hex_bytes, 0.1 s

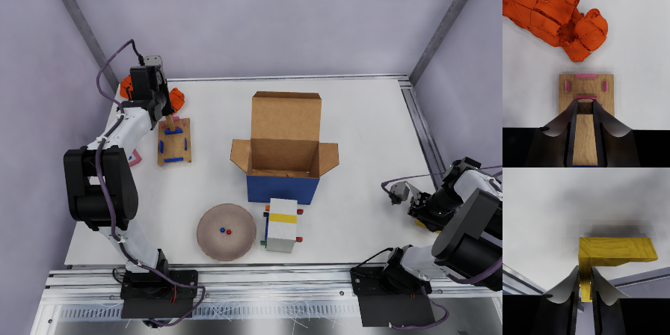R 494 831 286, -1 100 0, 46 0 89, 10. L -284 699 633, -11 58 81, 99 1 14, 16. Camera 855, -2 86 50, 100 2 0

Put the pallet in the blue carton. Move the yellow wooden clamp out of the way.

8207FB7727CB81083DFFF84784875C7C181782DFFF
